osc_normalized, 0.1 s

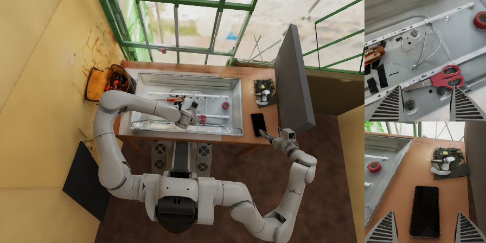R 372 -539 135, 69 12 -71, 17 -99 0, 107. L 449 -58 93, 38 -15 -91, -41 -91 -2, 88. Camera 17 -11 1236, 33 2 -95, 6 -100 0

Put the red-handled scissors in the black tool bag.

[0.000, 0.000, 0.000, 0.000, 0.000, 0.000, -0.81, -0.056, -0.092, -0.052, 0.016, 0.028, 0.159, -0.62]
